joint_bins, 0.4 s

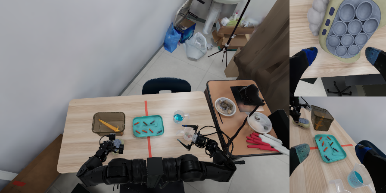R joints -7 66 -28 73 5 25 69, 245 -201 223, 47 88 -7, 83 -41 36, 86. L joints -2 -56 36 91 -57 16 54, 203 256 40, 13 -1 -99, -10 -100 0, 92. Camera -109 45 1244, 53 -2 -85, -4 -100 0

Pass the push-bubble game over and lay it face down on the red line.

128 128 128 128 128 128 128 235 126 134 131 119 131 125 125 144
